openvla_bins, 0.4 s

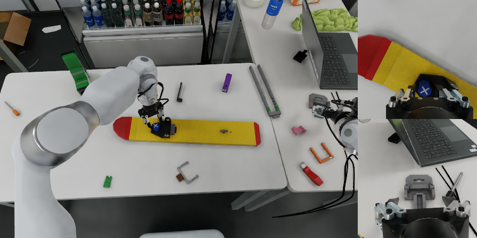R 595 -42 976, 18 -28 94, 97 23 -12, 90. L -93 28 953, 9 61 79, 88 -41 22, 37. Camera 896, 0 -47 -88

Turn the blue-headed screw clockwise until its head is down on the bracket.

128 128 128 128 128 128 255 127 128 126 128 108 92 108
